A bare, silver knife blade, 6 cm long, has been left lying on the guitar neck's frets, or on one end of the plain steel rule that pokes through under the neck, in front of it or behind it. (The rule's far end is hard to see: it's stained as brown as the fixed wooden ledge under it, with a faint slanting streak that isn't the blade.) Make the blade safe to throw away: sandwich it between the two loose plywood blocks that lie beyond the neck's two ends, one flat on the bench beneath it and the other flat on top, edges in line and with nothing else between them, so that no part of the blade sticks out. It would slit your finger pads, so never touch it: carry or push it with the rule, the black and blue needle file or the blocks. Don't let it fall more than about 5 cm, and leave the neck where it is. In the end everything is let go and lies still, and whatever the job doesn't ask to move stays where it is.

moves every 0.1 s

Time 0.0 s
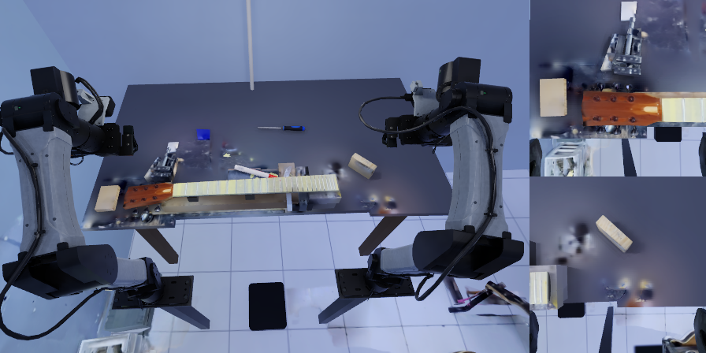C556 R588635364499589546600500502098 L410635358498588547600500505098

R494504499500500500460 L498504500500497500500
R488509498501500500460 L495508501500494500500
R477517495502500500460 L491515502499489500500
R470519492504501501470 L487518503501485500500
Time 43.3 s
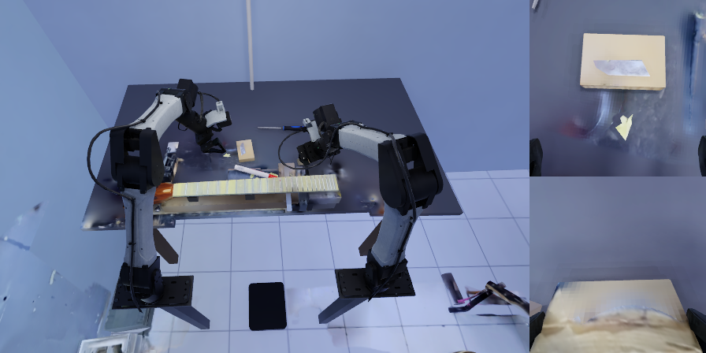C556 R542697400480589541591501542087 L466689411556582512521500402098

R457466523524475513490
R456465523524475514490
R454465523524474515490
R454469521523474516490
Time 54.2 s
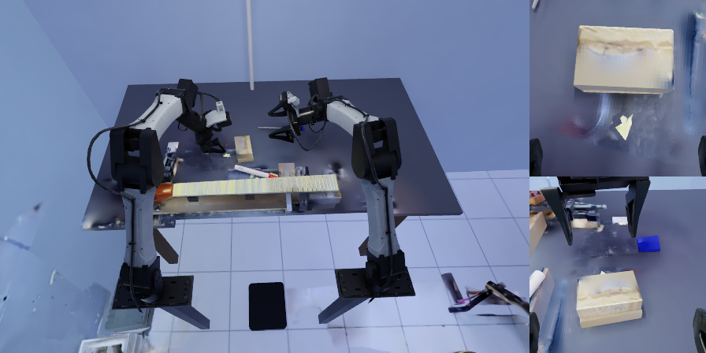C556 R506675415405531499498499600097 L466689411556582512521500402098

hold
hold
hold
hold
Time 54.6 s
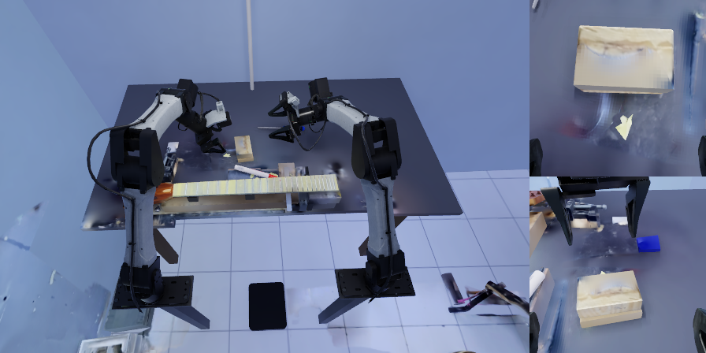C556 R506675415405531499498499600097 L466689411556582512521500402098

done
